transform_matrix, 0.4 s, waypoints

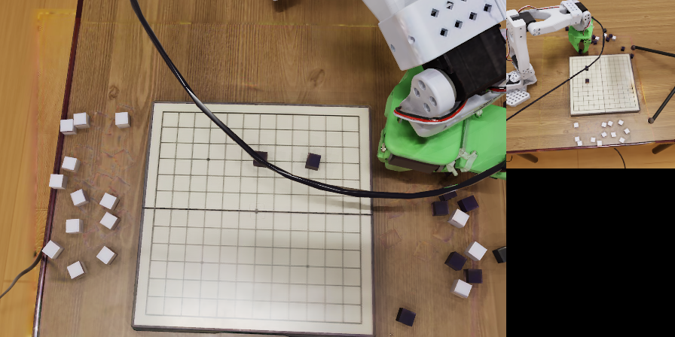R 188 108 25, -3 -1 -100, -98 21 3, 9. Camera 297 14 417, -24 -5 -97, -3 100 -4
matrix: -0.212 -0.977 -0.028 0.188 -0.977 0.212 -0.006 0.108 0.012 0.026 -1.000 0.025; gripper: 0.009

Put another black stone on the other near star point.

matrix: -0.222 -0.975 0.003 0.195 -0.975 0.223 0.010 0.066 -0.010 -0.001 -1.000 0.055; gripper: 0.000
